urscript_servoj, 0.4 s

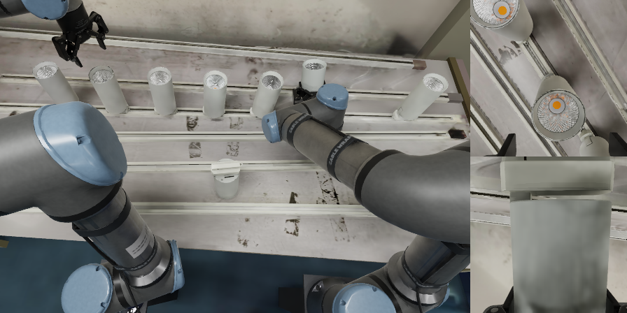R joints -65 -110 -110 -158 -67 0, 690 -243 135, 96 2 -30, -6 99 -12, 76. L joints -67 -108 -76 -87 94 -37, 615 443 277, -3 6 -100, 86 -50 -6, 88. Camera 35 -9 892, 42 2 -91, 7 -100 2
servoj([-1.1319, -1.9272, -1.9134, -2.7654, -1.1705, 0.0006]) # right
rq_move(32) # right
servoj([-1.1653, -1.8792, -1.3236, -1.5156, 1.6402, -0.6442]) # left
rq_move(0) # left

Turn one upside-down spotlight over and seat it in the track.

servoj([-1.1166, -1.9067, -2.0607, -2.4797, -1.1575, -0.0653]) # right
rq_move(149) # right
